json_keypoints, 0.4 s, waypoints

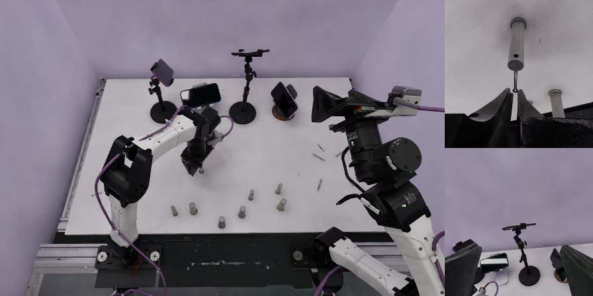R 240 -234 495, 96 10 28, 19 -93 -30, 87. L 270 112 68, 1 1 -100, -56 -83 -1, 5. Camera -183 13 960, 52 0 -85, 0 -100 0
{"right": {"points": [125.1, -246.4, 462.3, 229.8, -184.3, 511.6, 249.7, -283.9, 479.4]}, "left": {"points": [269.5, 111.3, 188.1, 263.5, 101.7, 68.0, 277.3, 122.4, 68.2]}}

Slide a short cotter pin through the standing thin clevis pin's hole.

{"right": {"points": [124.9, -246.4, 462.5, 229.5, -184.3, 511.9, 249.6, -283.9, 479.6]}, "left": {"points": [271.9, 108.9, 188.0, 266.8, 102.0, 67.9, 278.0, 118.6, 68.2]}}
